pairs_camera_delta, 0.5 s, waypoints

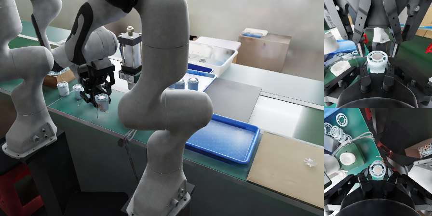R -265 -60 1143, 1 82 57, -81 34 -48, 66. L -267 -25 1171, 55 73 -40, -80 34 -49, 51. Camera 744, -1 -82 -57

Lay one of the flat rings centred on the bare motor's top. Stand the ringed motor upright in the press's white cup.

R: position x=+31 y=-18 z=-33 rotation rx=+0.0 ry=-0.2 rz=+0.3 grip=-38 | L: position x=+0 y=+0 z=+0 rotation rx=+0.0 ry=+0.0 rz=+0.1 grip=-40
